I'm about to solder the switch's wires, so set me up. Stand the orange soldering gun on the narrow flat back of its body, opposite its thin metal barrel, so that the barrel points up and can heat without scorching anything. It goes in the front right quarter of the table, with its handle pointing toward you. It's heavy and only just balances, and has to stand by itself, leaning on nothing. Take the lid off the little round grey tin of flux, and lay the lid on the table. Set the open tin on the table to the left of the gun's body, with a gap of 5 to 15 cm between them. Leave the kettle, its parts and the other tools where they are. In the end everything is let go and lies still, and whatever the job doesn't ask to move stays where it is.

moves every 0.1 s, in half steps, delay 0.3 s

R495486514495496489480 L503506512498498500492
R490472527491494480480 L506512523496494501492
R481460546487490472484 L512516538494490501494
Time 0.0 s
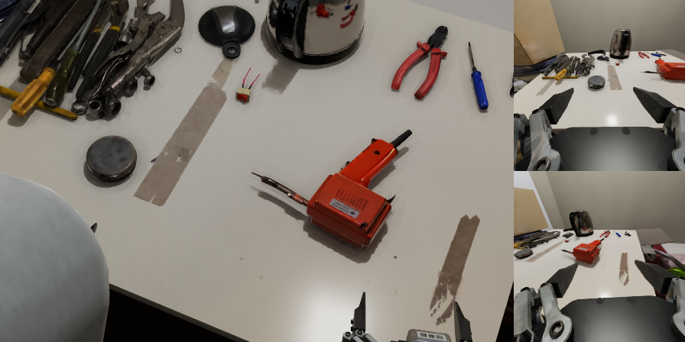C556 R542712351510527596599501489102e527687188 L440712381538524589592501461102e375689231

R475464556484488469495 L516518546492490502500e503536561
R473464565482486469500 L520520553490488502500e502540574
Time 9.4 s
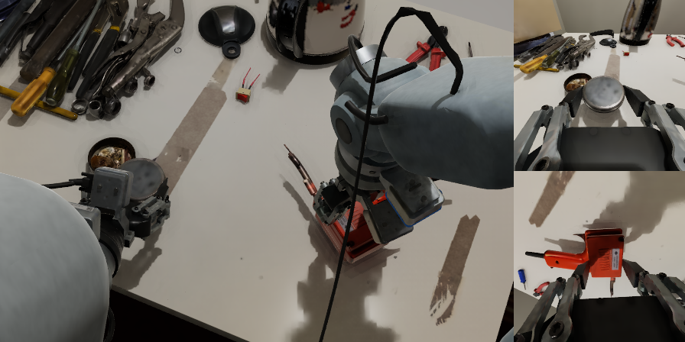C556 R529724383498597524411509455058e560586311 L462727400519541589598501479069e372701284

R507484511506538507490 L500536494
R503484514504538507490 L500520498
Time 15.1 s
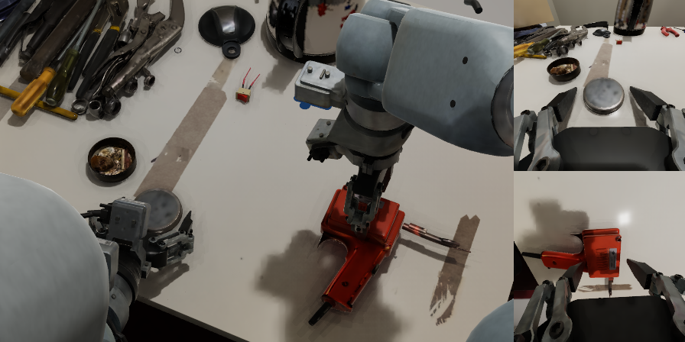C556 R535727383508600496540500591079e557597319 L466735395520542589597501477093e373702282

hold
R498500500505500511500 L499486496
R498498500510500522500 L498472492
R504498499514502531500 L496456491
R500496500515500535500e562500451 L490448492
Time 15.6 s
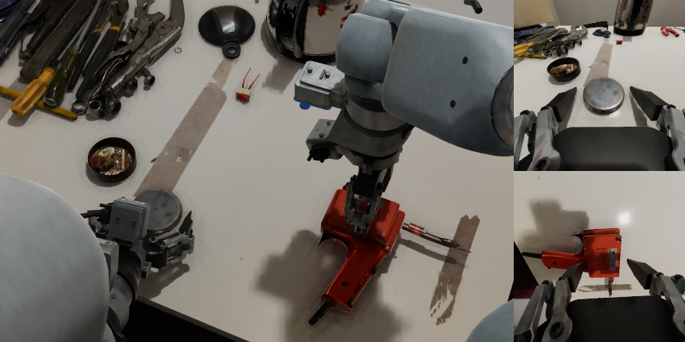C556 R535727383507600497540500592079e558598318 L466735395520542589597501477093e373702282

R501496498515500535500e558506450 L472460511
R505498497515502533500 L455476528502496500500
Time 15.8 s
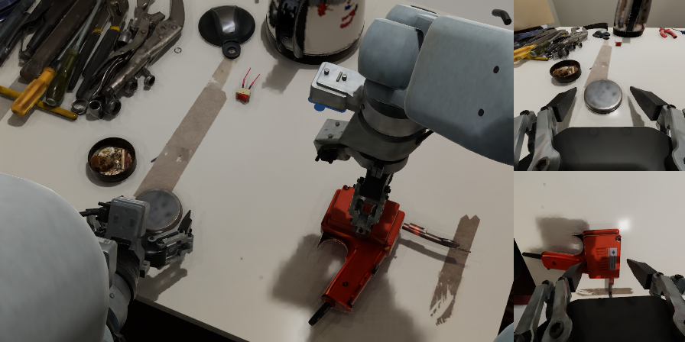C556 R535727383498600501540500592079e563598315 L465732394520542588597501477093e373702281

R507500496515502535500 L444490539500494500500
R501500498515502533500 L451496535
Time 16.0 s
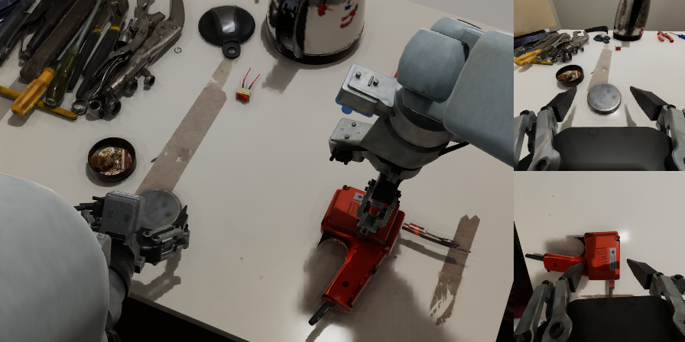C556 R534727383484599506539501592079e570599310 L464728394521542588597500477093e371701281

R503500497509502520500 L465496525
R502500500509502518500 L472500519502496501500
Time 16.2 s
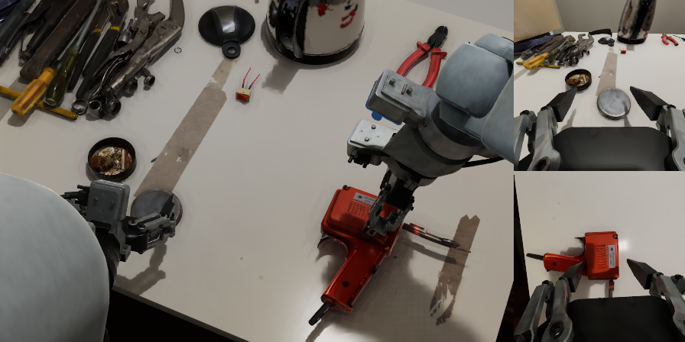C556 R535726383473595512539500592079e576601305 L459726397519542589598500478093e369700282

R499498502510500524500 L476502518
R506502499508502523500 L472502519
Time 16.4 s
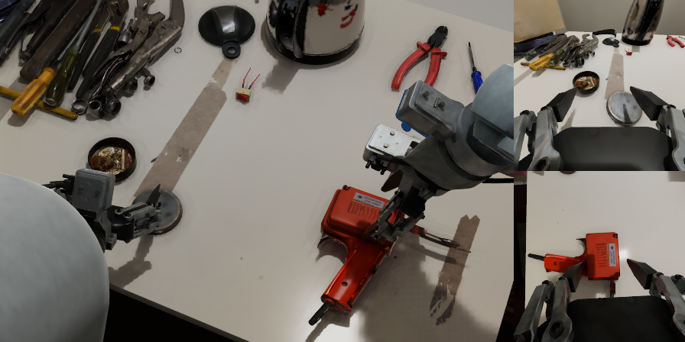C556 R535726383463592516540500592079e581604300 L455725400519542589598500479093e367699282

R506502499507502521500 L475500517500498500500
R502500501509502520500 L481502513
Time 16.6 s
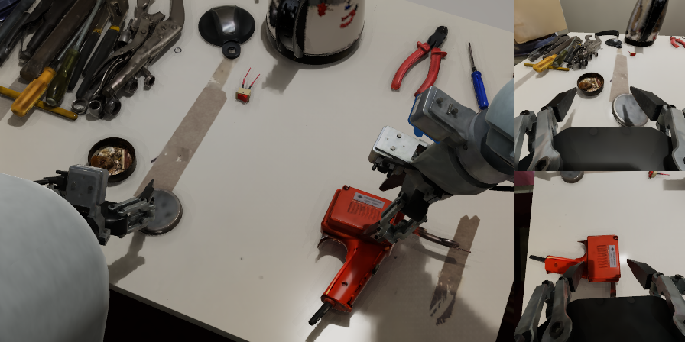C556 R534726383456588519539500592079e583606298 L453726402518541589598500480093e365698283

R506502500509502518500e521538476 L485502512
R504502499506502515500e517534479 L486502510498498500500
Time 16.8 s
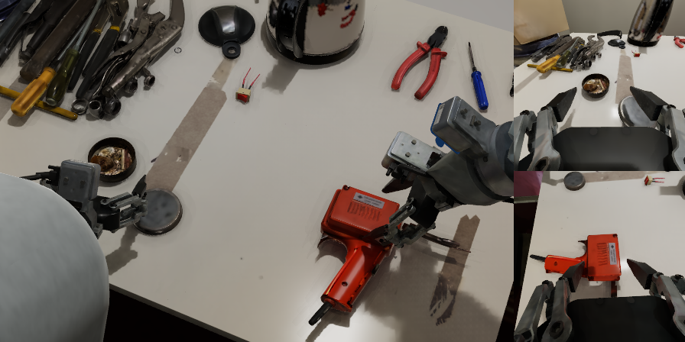C556 R535726383450584521539500592079e585609295 L450726404517541589598501481093e364697283

R504500501510502522500 L491500506
R502498501514500531500 L497498503e494496510
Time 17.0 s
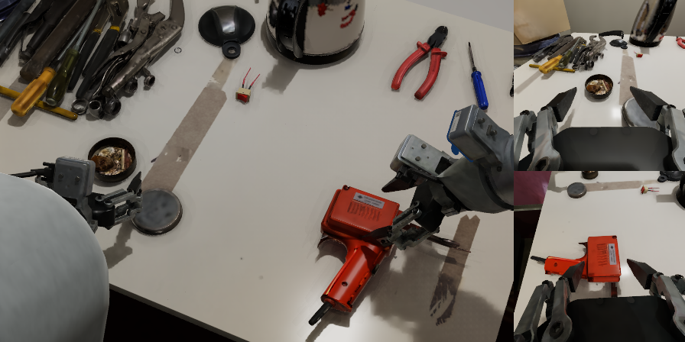C556 R535726383444579524540500592079e587612293 L449726405517541589598500481093e364697283

R512506497513502536500 Le495494512
R512508499513502536500
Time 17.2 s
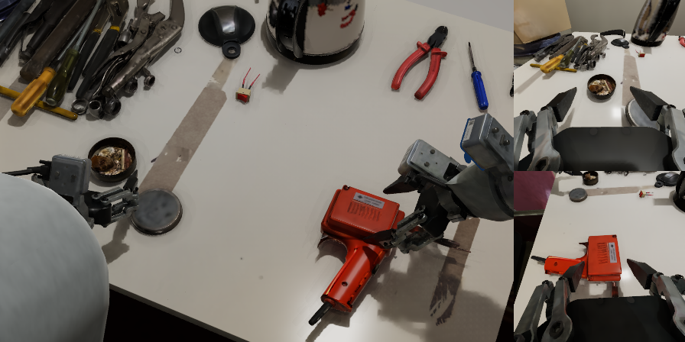C556 R535725383439575526540500592079e589616291 L447726406517542589598500481093e363696284

R514508499515502533500
R514508499515504533500
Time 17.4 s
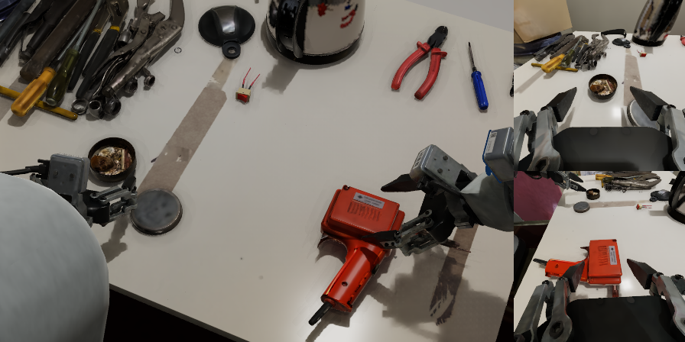C556 R534725383430565530539500592079e590621290 L447726406516542589598500482093e363696284

R515508500511504528500e497576486
R512510499510502522500e493572489
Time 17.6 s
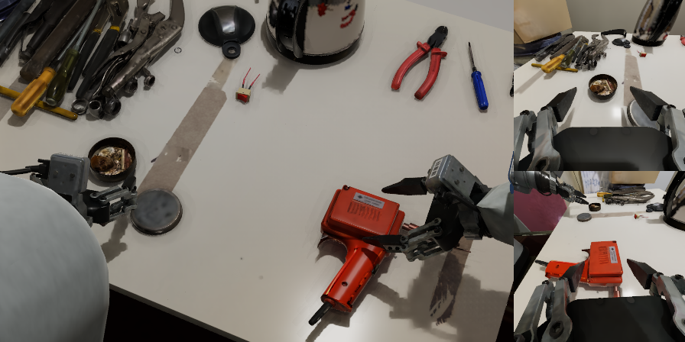C556 R534725382422553533539500592079e591628289 L447726406516542589598500482093e362696285

R507500504507502513500
R505502505
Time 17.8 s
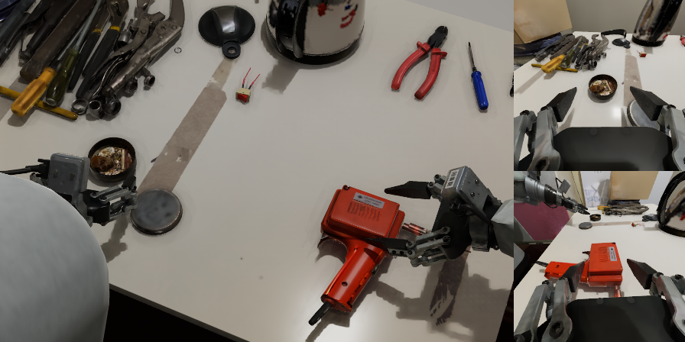C556 R535725382417542535539500592079e591635288 L447726406516542589598500482093e362696285

R501498504
hold
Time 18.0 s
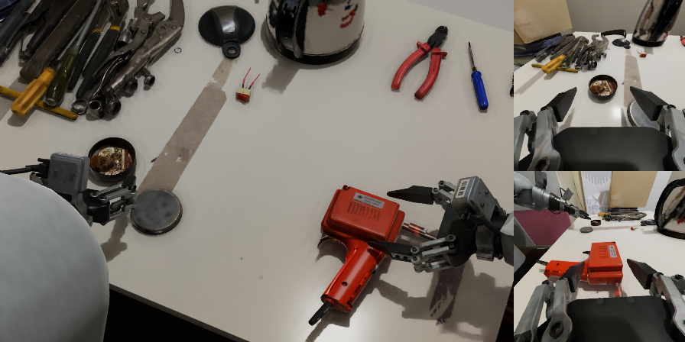C556 R536725382414535537539500592079e590640287 L447726406516542589598500482093e362696285

hold
hold
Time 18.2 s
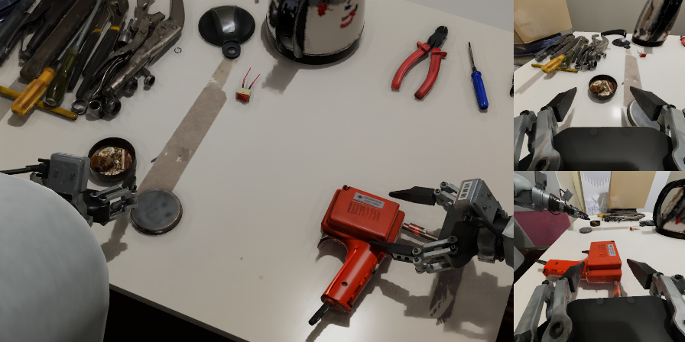C556 R536726382414535537540500592079e590642287 L447726406516542589598500482093e362696285

R500500502500500500462
R500500502500500500462
R500500500500500500471
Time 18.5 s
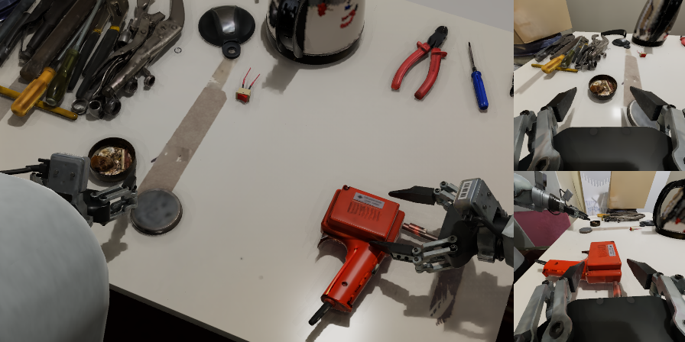C556 R536725382414535537540500592079e590642287 L447726406516542589598500482093e362696285

R500500502500502500485
R500500502500502500484
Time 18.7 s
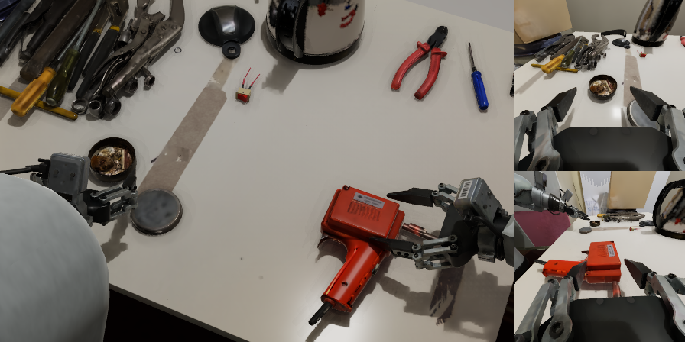C556 R536725382414535537540500592064e590642287 L447726406516542589598500482093e362696285

R502500500500500500484
R501480498498498499490
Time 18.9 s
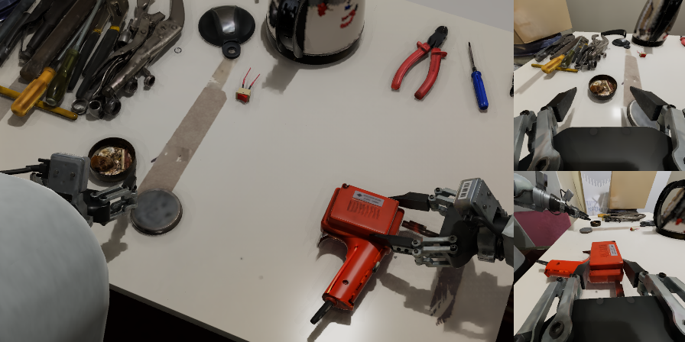C556 R536725382414535537539500592057e590642287 L447726406516542589598500482093e362696285

R503460495497496495490
R511454501494496483490
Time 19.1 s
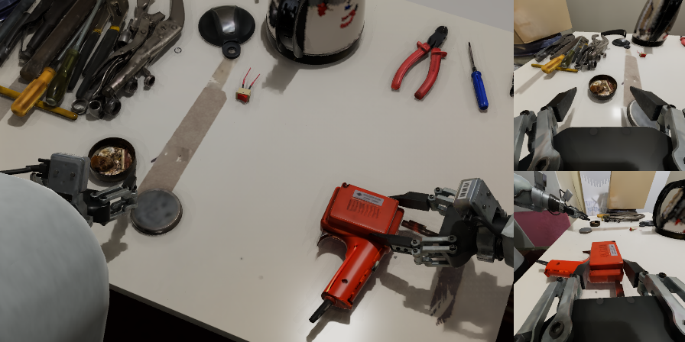C556 R536725382414534538540500592057e590641287 L447726406516542589598500482093e362696285

R515450517494496475490
R517448525495496470490e510440491
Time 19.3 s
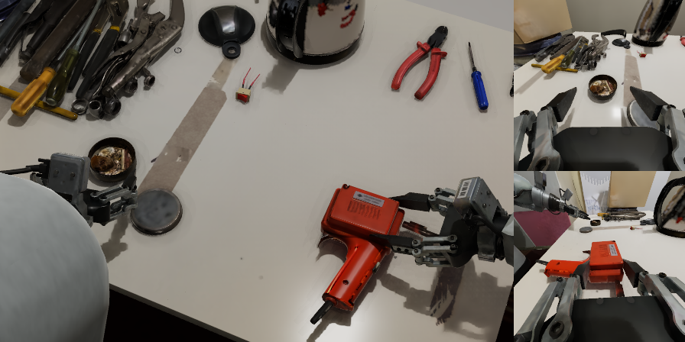C556 R537725381414537536539502592057e591640287 L447726406516542589598500482093e362696285

R516452521492496469490e507446494
R516456521492496469490
